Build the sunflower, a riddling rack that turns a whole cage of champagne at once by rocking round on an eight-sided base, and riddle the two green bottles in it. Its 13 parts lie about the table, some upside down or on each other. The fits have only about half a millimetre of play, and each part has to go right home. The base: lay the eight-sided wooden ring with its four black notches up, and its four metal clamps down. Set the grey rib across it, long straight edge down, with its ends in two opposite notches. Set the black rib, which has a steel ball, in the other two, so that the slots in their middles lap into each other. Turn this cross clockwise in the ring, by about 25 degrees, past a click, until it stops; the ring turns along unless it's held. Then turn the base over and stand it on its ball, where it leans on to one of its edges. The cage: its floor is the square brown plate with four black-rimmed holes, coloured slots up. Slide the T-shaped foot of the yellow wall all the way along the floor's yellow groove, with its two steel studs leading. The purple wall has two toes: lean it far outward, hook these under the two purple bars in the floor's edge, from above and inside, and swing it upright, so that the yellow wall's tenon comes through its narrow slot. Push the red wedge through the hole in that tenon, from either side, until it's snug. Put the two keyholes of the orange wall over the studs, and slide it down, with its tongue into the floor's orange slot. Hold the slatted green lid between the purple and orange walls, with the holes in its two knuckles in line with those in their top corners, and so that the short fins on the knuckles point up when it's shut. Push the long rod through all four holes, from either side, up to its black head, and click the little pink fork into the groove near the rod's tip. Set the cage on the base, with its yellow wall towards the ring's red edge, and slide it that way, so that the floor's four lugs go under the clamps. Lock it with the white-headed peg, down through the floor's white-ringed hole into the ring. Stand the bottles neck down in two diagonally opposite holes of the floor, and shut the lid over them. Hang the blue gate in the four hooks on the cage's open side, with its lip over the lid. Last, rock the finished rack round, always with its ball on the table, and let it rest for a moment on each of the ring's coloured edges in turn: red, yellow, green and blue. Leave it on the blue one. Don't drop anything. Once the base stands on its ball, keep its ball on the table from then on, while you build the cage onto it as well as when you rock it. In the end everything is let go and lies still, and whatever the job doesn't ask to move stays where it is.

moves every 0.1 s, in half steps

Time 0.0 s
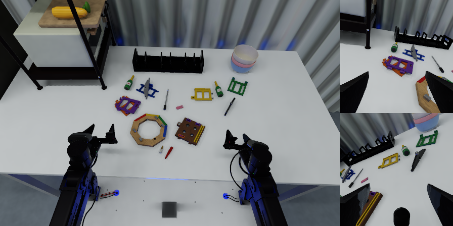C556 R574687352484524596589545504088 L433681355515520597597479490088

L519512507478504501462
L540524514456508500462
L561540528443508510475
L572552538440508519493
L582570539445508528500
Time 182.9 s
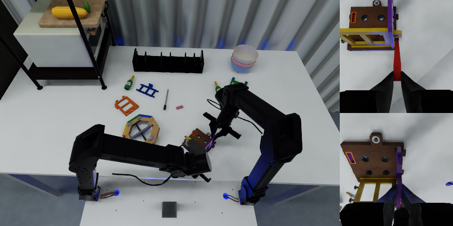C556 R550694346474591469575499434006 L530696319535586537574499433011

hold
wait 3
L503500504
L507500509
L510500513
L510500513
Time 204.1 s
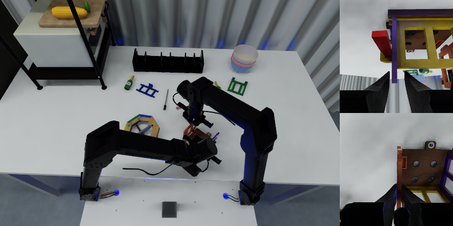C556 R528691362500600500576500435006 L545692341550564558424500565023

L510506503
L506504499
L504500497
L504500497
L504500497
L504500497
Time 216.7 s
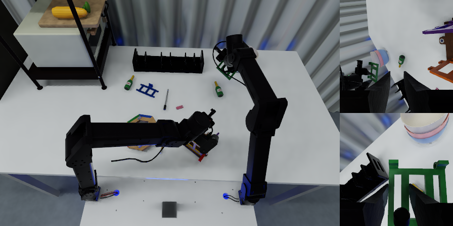C556 R567662436504570571573546450031 L542664354560550563457586473021

R430360435527512545490 L502436540446454419500
R433364427525510547490 L500434540446458419500
R436366422523510549490 L498434541446460417500
R441370411521508550490 L494432541446462417500
R446374405519506552490 L493430539446462417500
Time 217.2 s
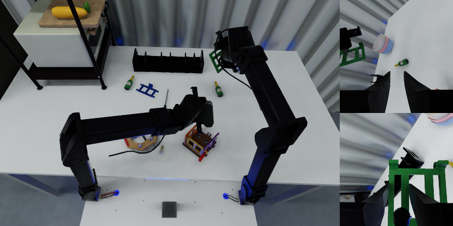C556 R552632418487555583547577456031 L541650364564539566523573435021

R451382398517504552490 L489426538445466415500
R457388397516502552490 L487426538445468413500
R470414415512500541490 L485426538445472413500
R481436436508500531490 L483424537447472413500
R491466465505500518490 L480424533447476413500
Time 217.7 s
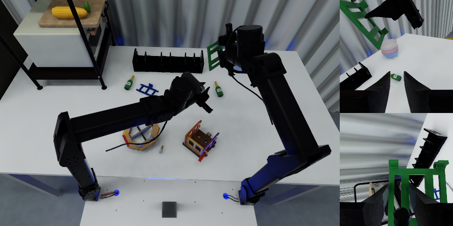C556 R545613400473541587520591464031 L536635373566526570570512430021

R495482482503500508490 L478424531449478412500
R499488492 L482436527460486429500
R501488492 L487448520468490444500
R501486492 L495472509481496468500
R501486492 L500486502494500485500
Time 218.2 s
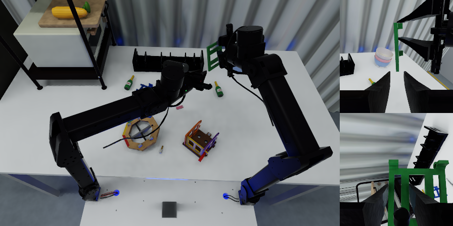C556 R544613399473540587519591464031 L533624378567516573572464441021

R501488494 L502494500
R502492498 L502494500
R502494500 L500494500
L500494500
hold
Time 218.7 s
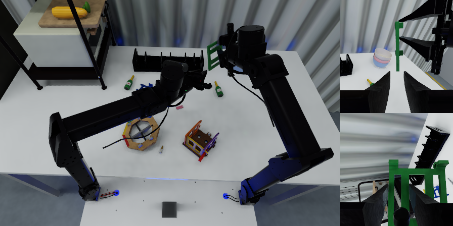C556 R544612399472539588518592465031 L533623377568515572571463441021

hold
hold
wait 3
L514504514
L525506523
L523510521
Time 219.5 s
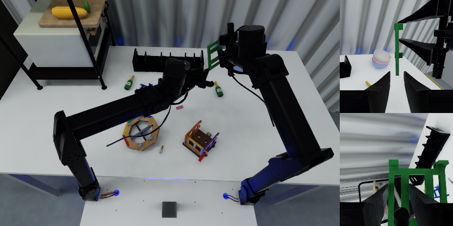C556 R544612399472539588518592465031 L535624380568514572571463440021

L521510517
L519504518500502498500
L517506518
L516508514
L511504508
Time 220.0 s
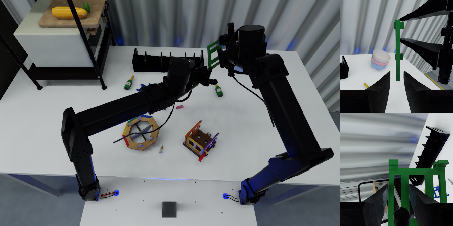C556 R544612399473539588518592465031 L539625383568514572570462440021

L511502508
L512504510
L514508512
L512508510
L507506507
